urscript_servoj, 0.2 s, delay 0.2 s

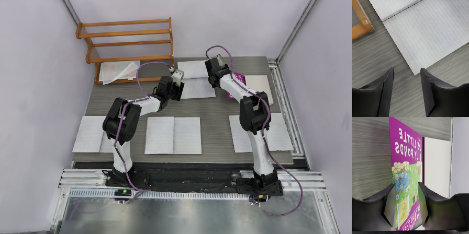R joints 24 136 114 -33 45 -7, 544 -195 90, 66 -47 -58, 1 -77 64, 31. L joints -24 112 65 17 1 1, 477 89 74, 78 -38 -50, -43 -90 0, 39. Camera -154 23 949, 47 7 -88, 6 -100 -5
servoj([0.4251, 2.3693, 1.9886, -0.5771, 0.7837, -0.1249]) # right
rq_move(168) # right
servoj([-0.4160, 1.9535, 1.1342, 0.3008, 0.0261, 0.0153]) # left
rq_move(144) # left

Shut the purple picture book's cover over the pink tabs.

servoj([0.4247, 2.3636, 1.9903, -0.5689, 0.7794, -0.1243]) # right
rq_move(169) # right
rq_move(142) # left
